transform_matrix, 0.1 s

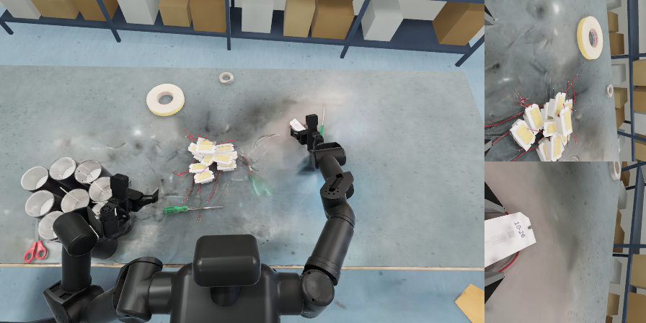R 735 -326 18, 80 24 -55, 28 -96 0, 65. L 358 321 201, 77 -24 -58, -29 -96 2, 107. Camera 16 -32 1132, 43 -1 -90, 1 -100 1
right matrix: 0.526 0.284 0.802 0.735 0.156 -0.959 0.237 -0.326 0.836 0.001 -0.549 0.018; gripper: 0.065
left matrix: 0.565 -0.285 0.774 0.358 -0.149 -0.958 -0.244 0.321 0.811 0.023 -0.584 0.201; gripper: 0.107

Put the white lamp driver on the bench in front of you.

right matrix: 0.523 0.284 0.803 0.735 0.153 -0.959 0.240 -0.327 0.838 -0.003 -0.545 0.019; gripper: 0.023
